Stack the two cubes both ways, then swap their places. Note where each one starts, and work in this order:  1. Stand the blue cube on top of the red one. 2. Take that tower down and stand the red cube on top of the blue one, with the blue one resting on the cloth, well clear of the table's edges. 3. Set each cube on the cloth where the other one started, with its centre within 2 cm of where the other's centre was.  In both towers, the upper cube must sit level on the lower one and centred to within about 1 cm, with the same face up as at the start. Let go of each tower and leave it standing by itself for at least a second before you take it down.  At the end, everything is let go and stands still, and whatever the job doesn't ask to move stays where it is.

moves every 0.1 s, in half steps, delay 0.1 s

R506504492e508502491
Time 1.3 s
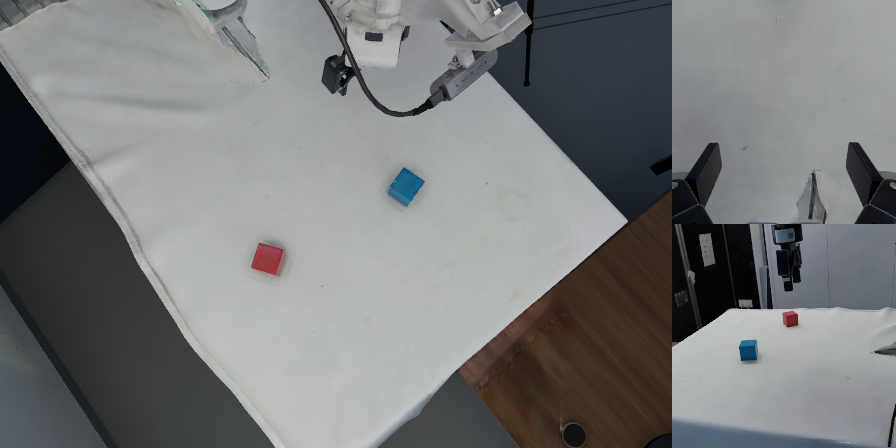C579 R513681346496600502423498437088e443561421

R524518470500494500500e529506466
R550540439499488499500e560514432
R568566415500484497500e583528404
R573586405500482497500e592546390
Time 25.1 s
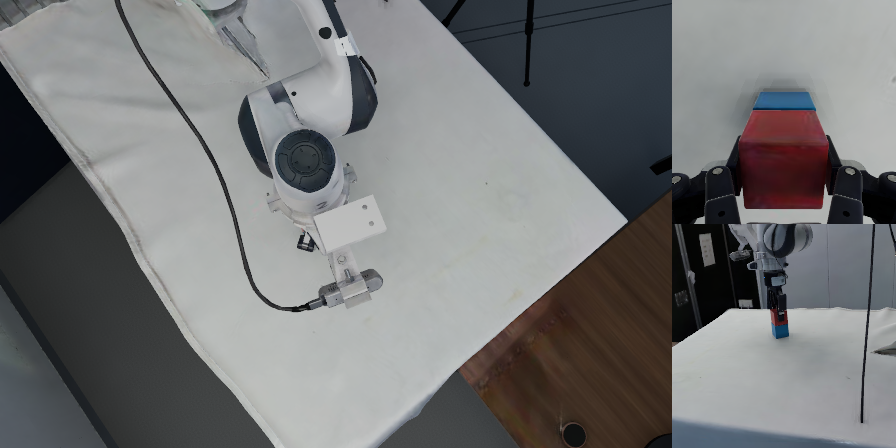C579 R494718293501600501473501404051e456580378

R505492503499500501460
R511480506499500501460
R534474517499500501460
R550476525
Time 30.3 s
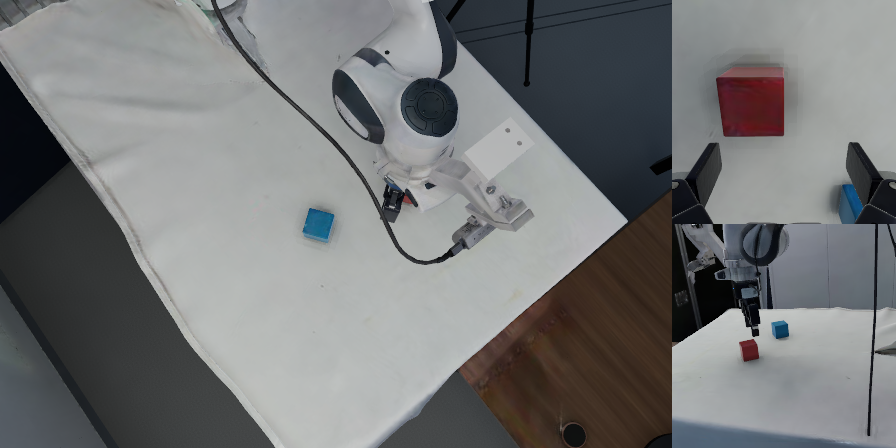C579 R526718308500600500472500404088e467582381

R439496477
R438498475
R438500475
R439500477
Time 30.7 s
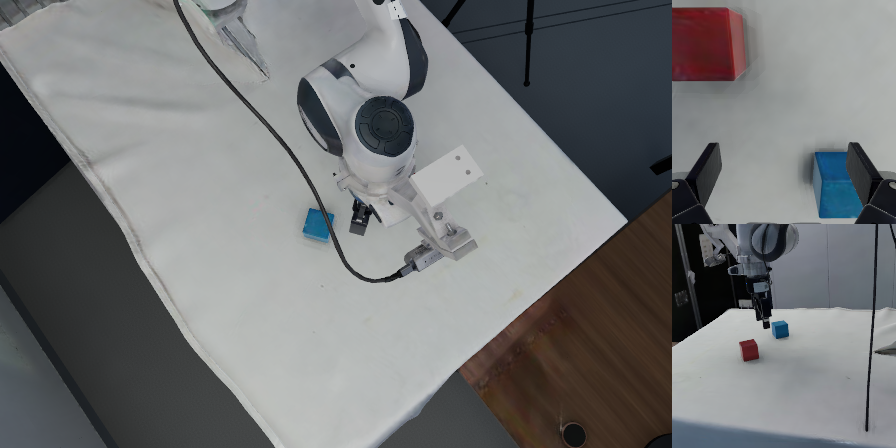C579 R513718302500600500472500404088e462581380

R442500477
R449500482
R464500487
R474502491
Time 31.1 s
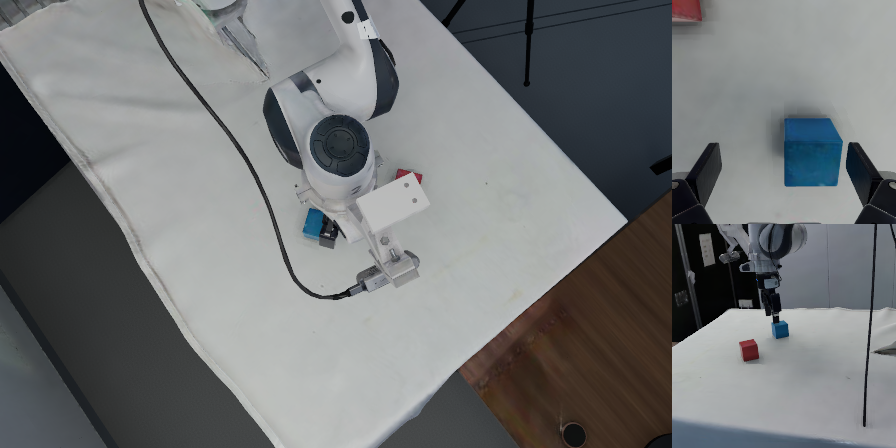C579 R501718297500600500472500404088e459580379

R478502493
R476504492
R481504493
R488504495
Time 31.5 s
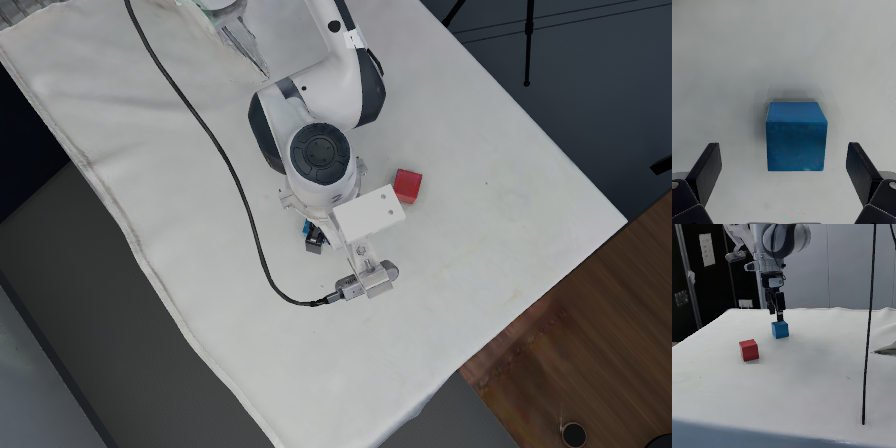C579 R497719295500600500472500404088e457580378

R493502498
R492506497
R490508495
R490510495
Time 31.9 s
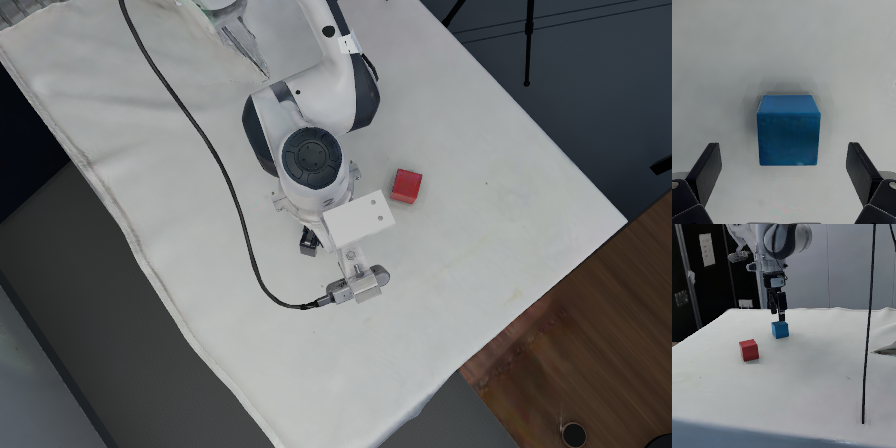C579 R495720294500600500473500404088e456581378

R495508497
hold
hold
hold
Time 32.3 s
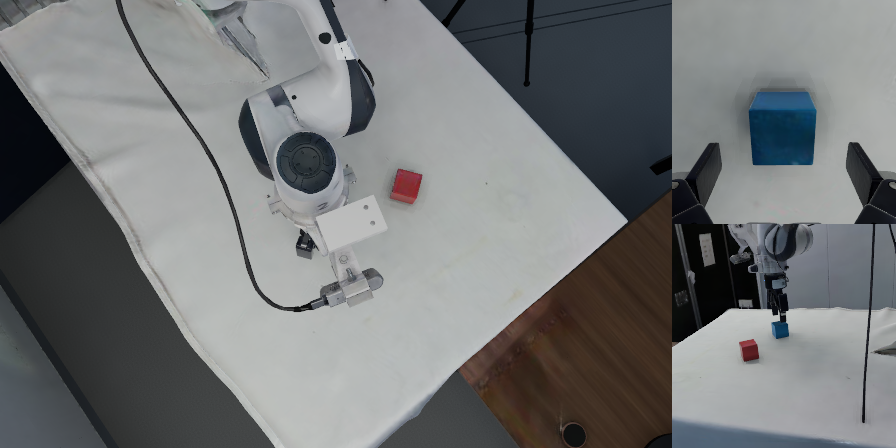C579 R494721293500600500473500404088e456581377

hold
R501508501
R500518500
R500532500
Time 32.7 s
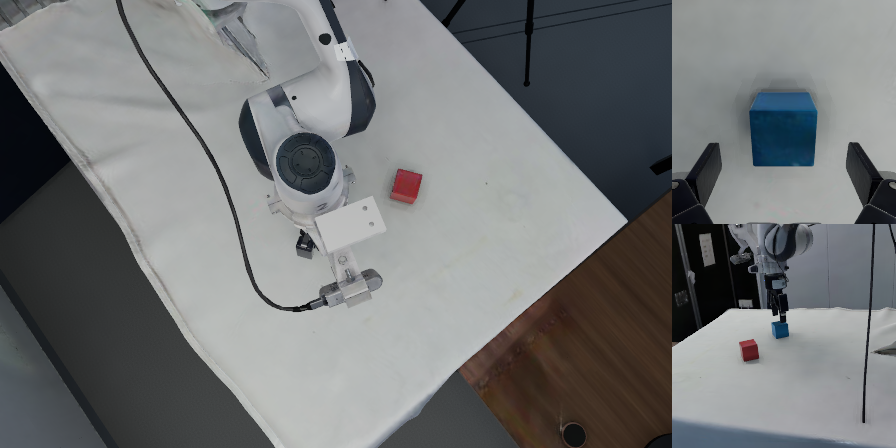C579 R494722294500600501473501404088e457582376

R501540499
R500536497
R500528497
R499516499499500501460
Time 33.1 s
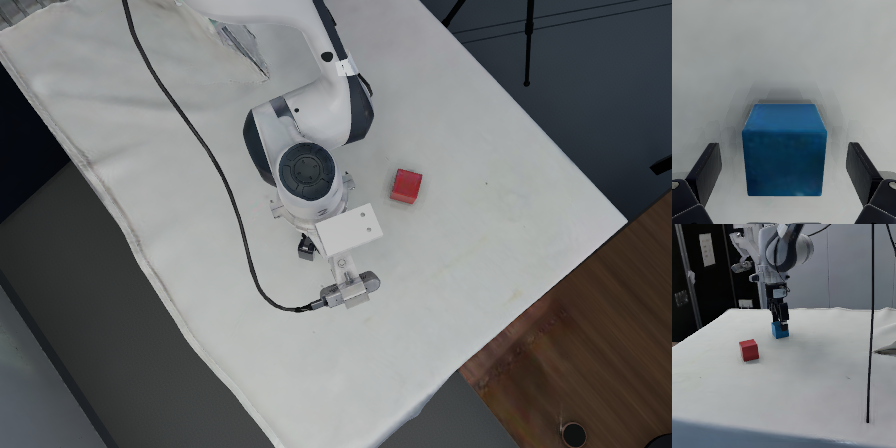C579 R494730294500600501472501404088e458585373

R499510499499500501460
R500506500499500501460
R499502501500500500460
R497500500500500500460
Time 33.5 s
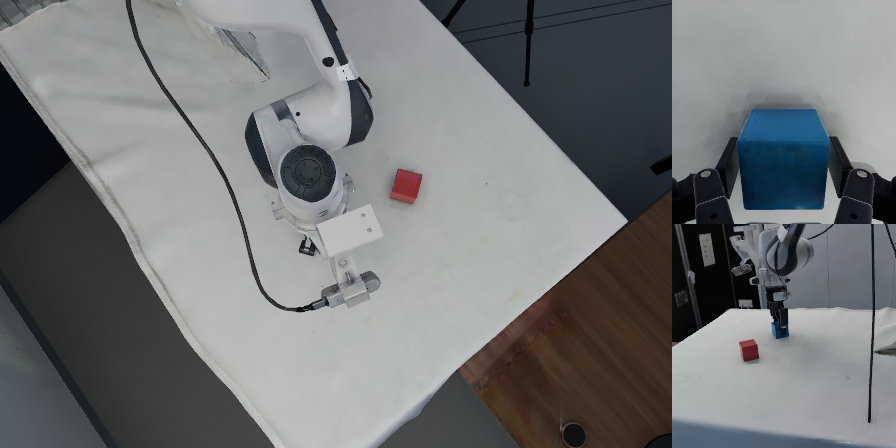C579 R494731294500600500473500404054e458586372

R497500500500500500460
R497488500500500500460
R499478499500500500460
R486462494500500500460
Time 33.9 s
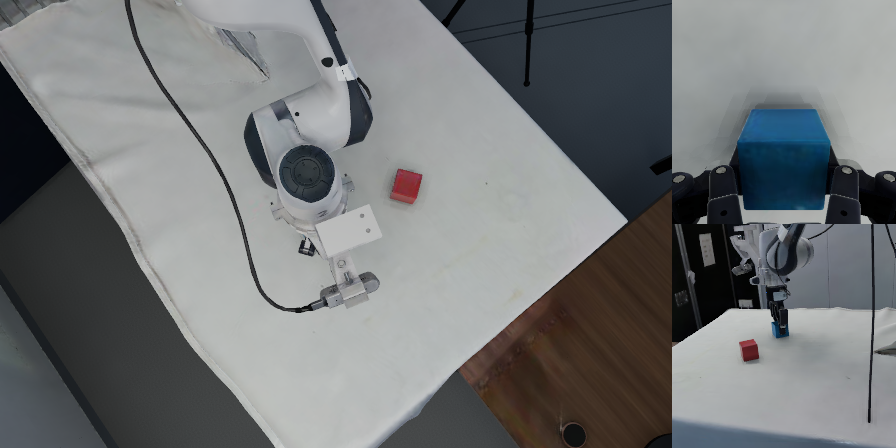C579 R494729293500600500472500404051e457585372

R477454489
R462462478
R453474472
R449490467
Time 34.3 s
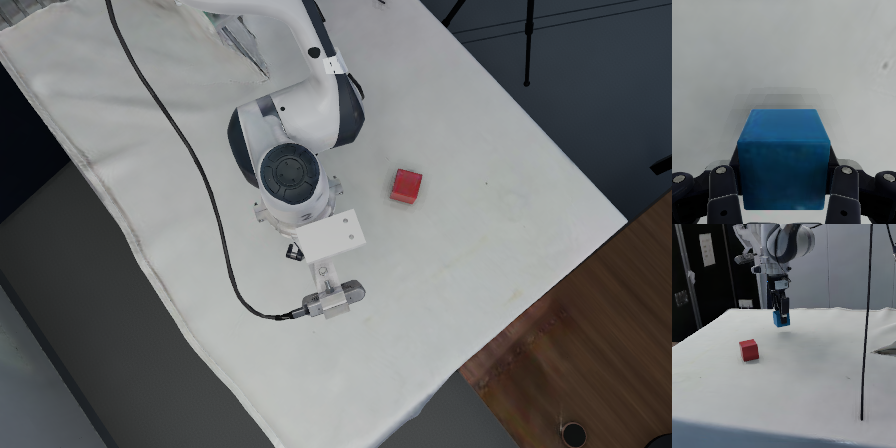C579 R487722288500600500472500404051e454583374

R450496465
R454502466
R461506471
R471504480
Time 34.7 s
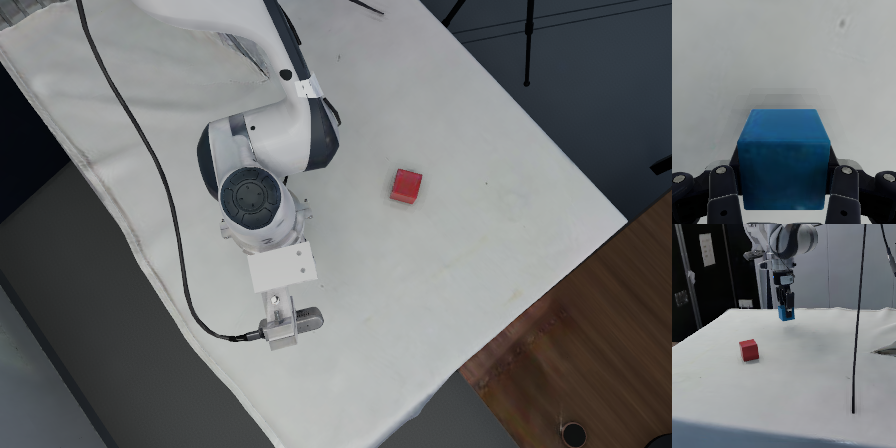C579 R476722281500600500472500404051e451584371

R481506485
R484508488
R484512488
R485510489
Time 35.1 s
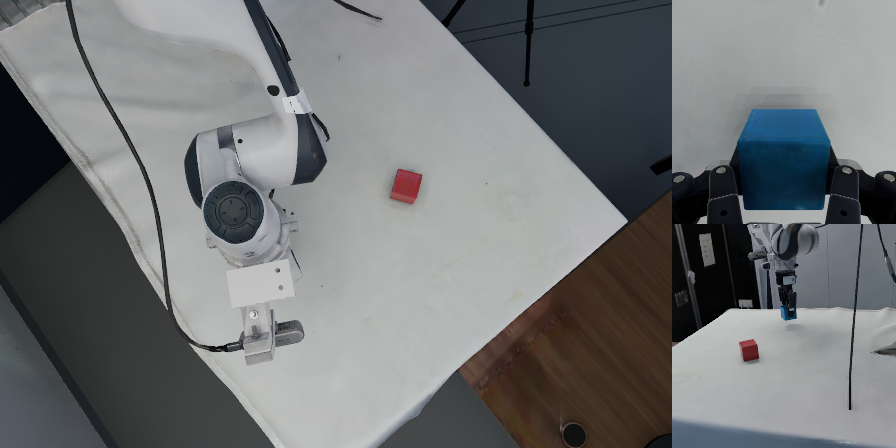C579 R472724278500600500472500404051e449586369

R489504491
R496502496
R497506497
R497512497
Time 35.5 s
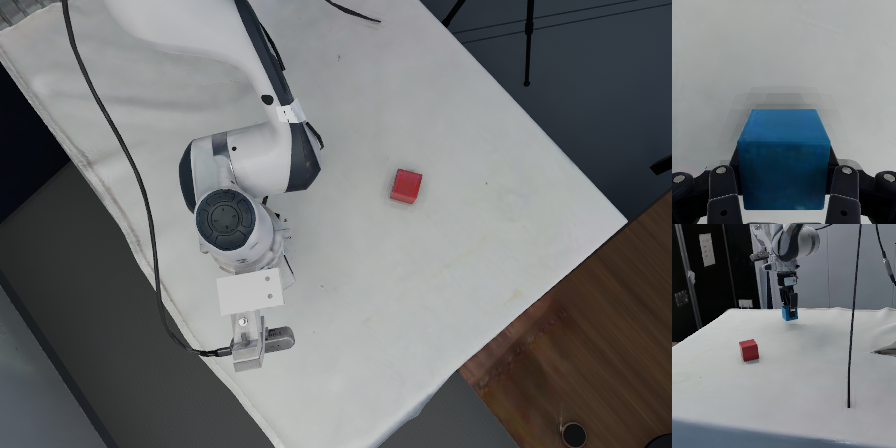C579 R471725277500600500473500404051e449587368

R495514497
R496508498
hold
hold
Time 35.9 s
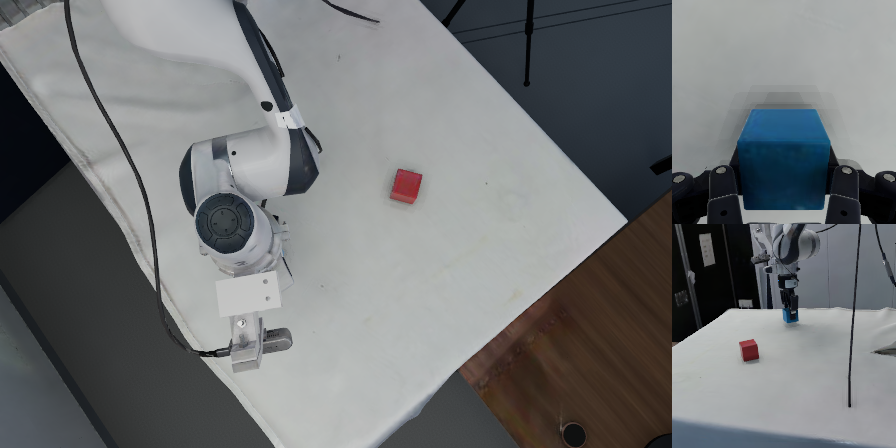C579 R470727277500600500473500404051e449589367

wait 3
R500506500
R500514500
R499520499
R502520496
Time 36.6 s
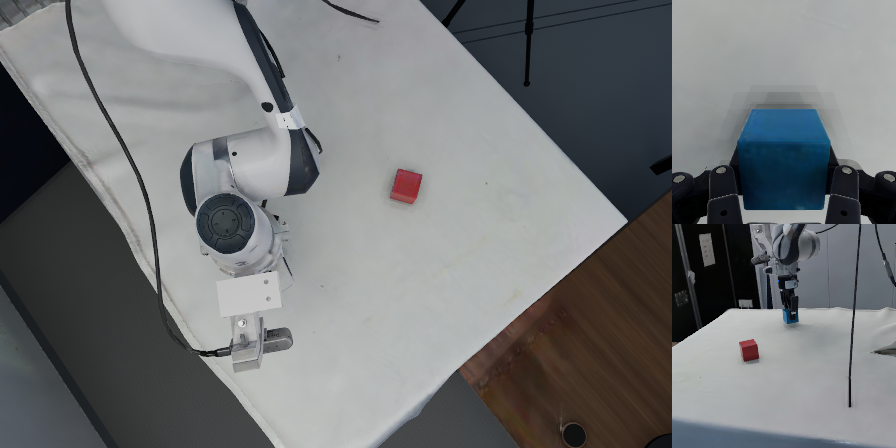C579 R470729277500600501473501404051e449589366

R502514496
R500510497
R500506497499500501538
R499504496499500501538
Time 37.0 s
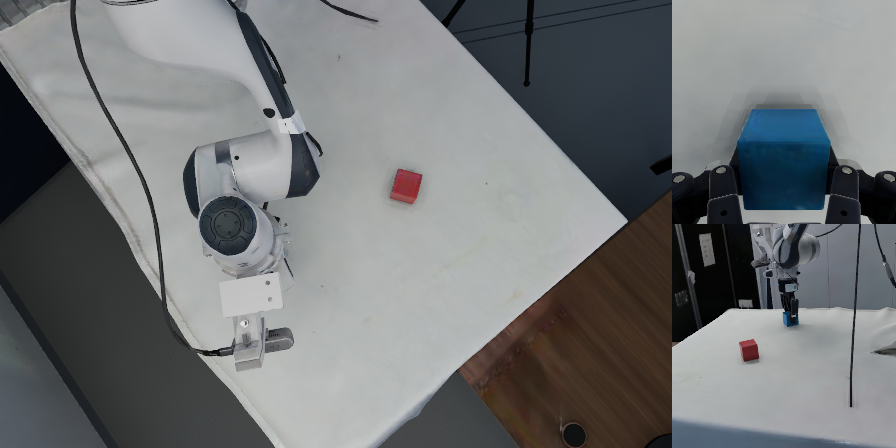C579 R470731277500600500473501404051e449590365

R499488496500500500538
R499474499500500500529
R499450501501500501519
R500436503500500500510
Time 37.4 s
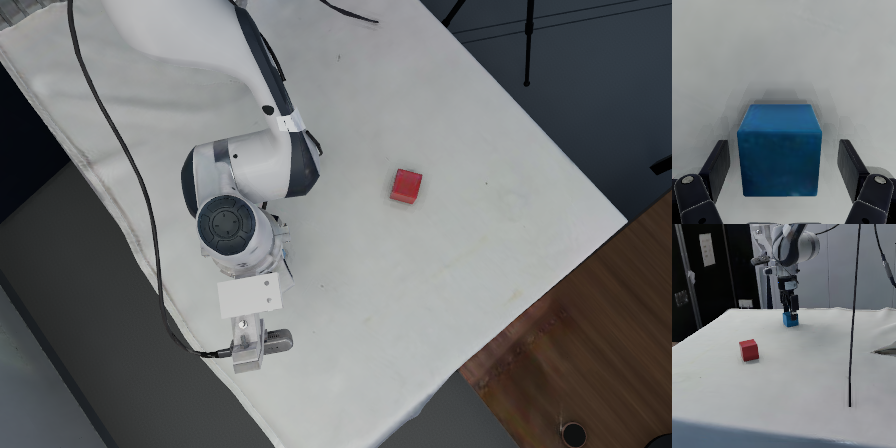C579 R470726276500600500473500404088e449588368

R501430501
R499434501
R500452503
R499466501
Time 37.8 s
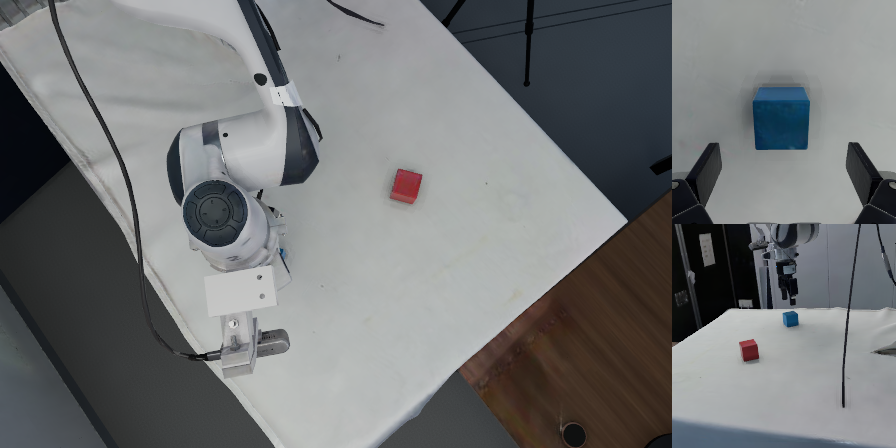C579 R470711276500600500473500404088e448582373

R499488501
hold
R500504500
hold
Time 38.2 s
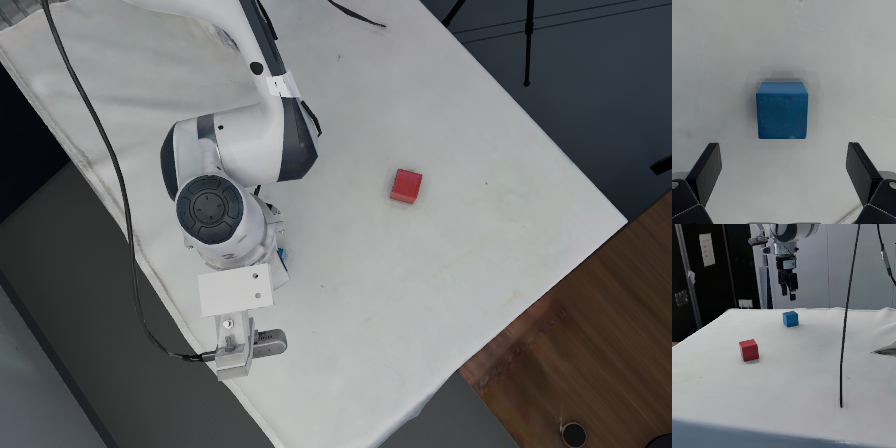C579 R470710277500600500473500404088e447581375

hold
hold
hold
hold
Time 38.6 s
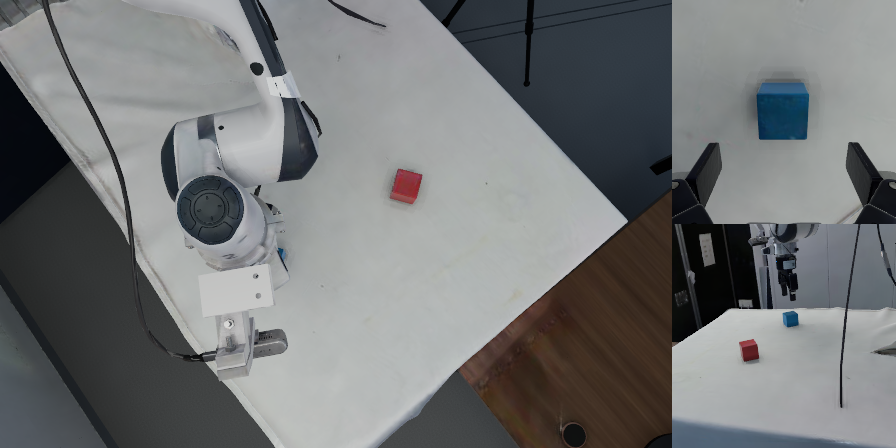C579 R470710277500600500473500404088e447581375

hold
hold
hold
hold
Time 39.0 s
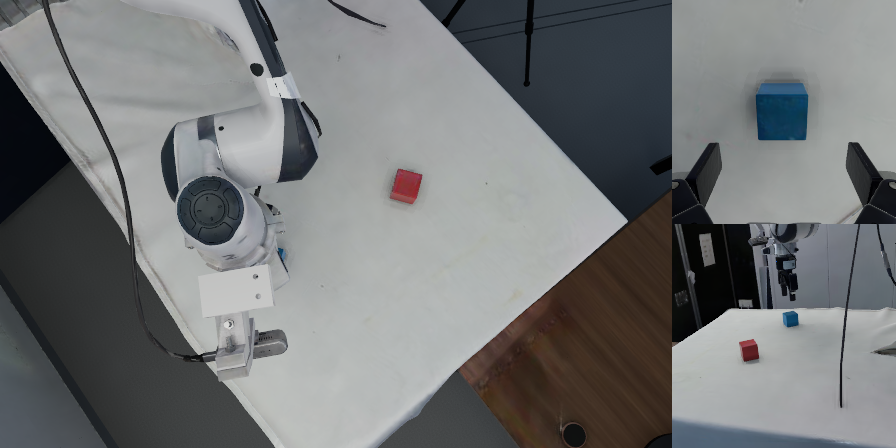C579 R470710276500600500473500404088e447581374

hold
hold
hold
hold
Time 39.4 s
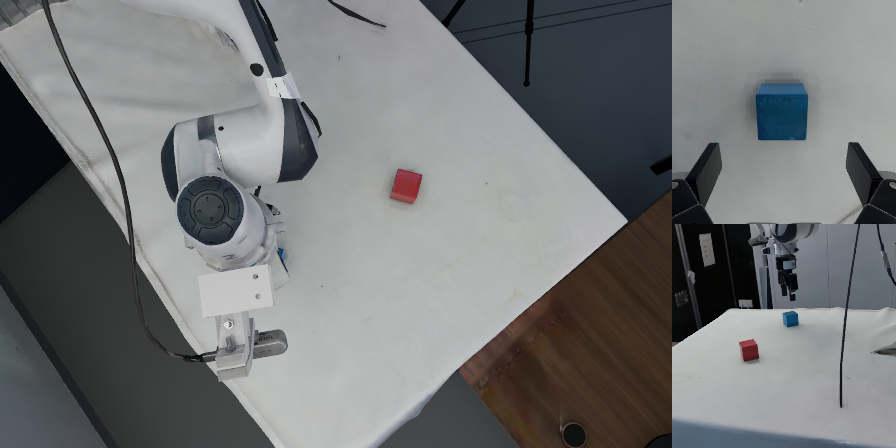C579 R470710276500600500473500404088e447581374

done
